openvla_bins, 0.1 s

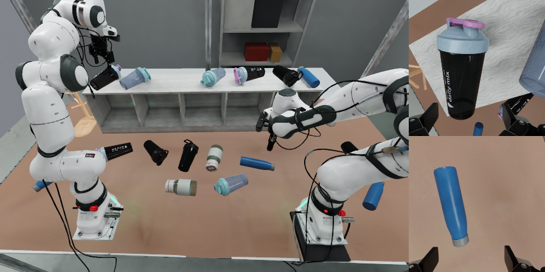R 364 46 1074, 7 64 77, 42 -72 56, 89. L -582 -402 1129, -19 73 66, 90 40 -18, 88. Camera 967, -1 -71 -70

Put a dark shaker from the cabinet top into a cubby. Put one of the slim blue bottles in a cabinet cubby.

126 133 130 125 125 126 255 127 128 130 127 129 128 255
